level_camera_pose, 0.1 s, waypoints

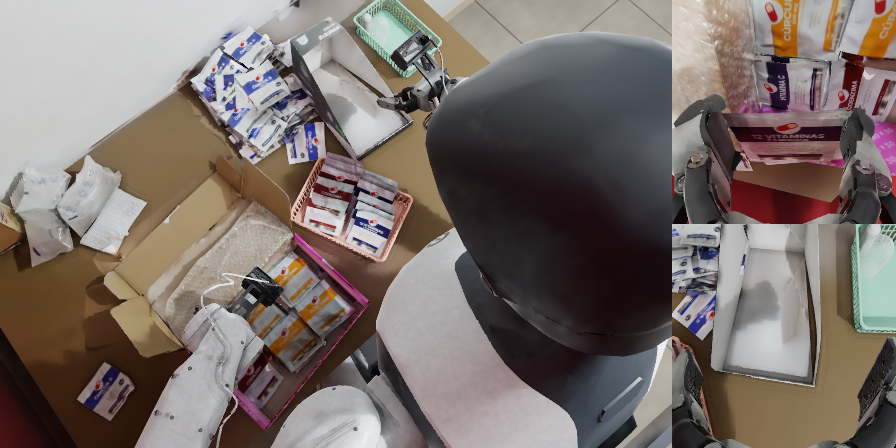R 128 931 551, -59 58 57, 71 3 70, 120. L -192 1010 58, -11 99 11, 77 16 -61, 79. Camera 1125, 0 96 26, 100 0 0
R532733388441558557571503570120 L452752264489599511577516439079

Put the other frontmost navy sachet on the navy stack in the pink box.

L451763264490599512577515438069
